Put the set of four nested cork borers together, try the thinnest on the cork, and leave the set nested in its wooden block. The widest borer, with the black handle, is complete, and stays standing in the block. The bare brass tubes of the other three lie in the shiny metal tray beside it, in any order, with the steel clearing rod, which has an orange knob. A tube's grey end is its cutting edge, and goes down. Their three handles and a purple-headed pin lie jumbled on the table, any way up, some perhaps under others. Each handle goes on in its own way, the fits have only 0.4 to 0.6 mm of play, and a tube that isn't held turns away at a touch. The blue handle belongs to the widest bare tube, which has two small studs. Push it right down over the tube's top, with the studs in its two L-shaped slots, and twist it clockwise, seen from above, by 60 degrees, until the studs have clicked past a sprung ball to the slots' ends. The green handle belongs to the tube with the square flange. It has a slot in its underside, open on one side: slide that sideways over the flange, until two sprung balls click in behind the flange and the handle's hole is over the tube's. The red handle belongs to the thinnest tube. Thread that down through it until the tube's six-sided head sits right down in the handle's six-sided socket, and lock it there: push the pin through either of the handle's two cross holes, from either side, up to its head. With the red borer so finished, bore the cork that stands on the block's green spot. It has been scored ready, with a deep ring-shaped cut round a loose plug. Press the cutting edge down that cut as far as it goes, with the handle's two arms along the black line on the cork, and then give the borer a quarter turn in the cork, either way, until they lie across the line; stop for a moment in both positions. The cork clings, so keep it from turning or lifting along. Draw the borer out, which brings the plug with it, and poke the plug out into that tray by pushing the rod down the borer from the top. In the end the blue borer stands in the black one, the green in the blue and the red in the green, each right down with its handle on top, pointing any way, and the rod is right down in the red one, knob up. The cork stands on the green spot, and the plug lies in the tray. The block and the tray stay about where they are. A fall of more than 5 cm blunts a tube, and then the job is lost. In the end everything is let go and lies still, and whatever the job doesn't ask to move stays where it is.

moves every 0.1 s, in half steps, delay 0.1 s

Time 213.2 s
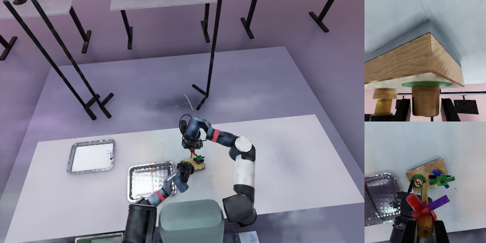C558 R509782378500600501600500500017e567720350 L502837374522571567405501530033e439786289

R477572471498464498490e486528498
R488548479498488500490
R495520489
R499508494
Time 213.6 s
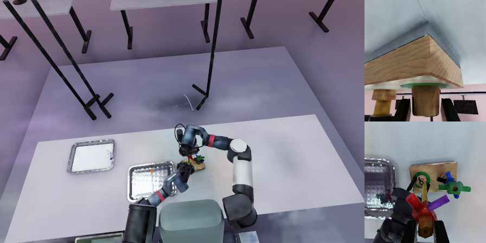C558 R505795374500600500598500522017e564726350 L502838374522571567405501530033e439786289

hold
hold
R488502497504500500490
R478504496506500499490
R483506494
